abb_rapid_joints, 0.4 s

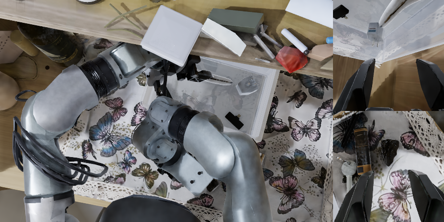R joints -114 -1 117 32 13 -82 76, 152 -46 57, -21 -55 -81, -86 49 -11, 37. L joints -107 39 -99 28 90 -31 28, 369 -21 108, 24 -64 -74, 90 43 -8, 49. Camera 148 12 832, 15 3 -99, 22 -98 0
T_ROB_R: MoveAbsJ [-114.1,-0.9,117.1,32.0,12.7,-81.8,75.9], vmax, fine, tool0;
T_ROB_R: g_MoveTo 37.4;
T_ROB_L: MoveAbsJ [-107.2,38.6,-98.9,28.1,90.1,-31.2,27.6], vmax, fine, tool0;
T_ROB_L: g_MoveTo 48.8;

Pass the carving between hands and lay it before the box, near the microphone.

T_ROB_R: MoveAbsJ [-104.4,-5.1,113.5,26.3,-2.4,-75.5,73.0], vmax, fine, tool0;
T_ROB_R: g_MoveTo 38.1;
T_ROB_L: g_MoveTo 48.6;
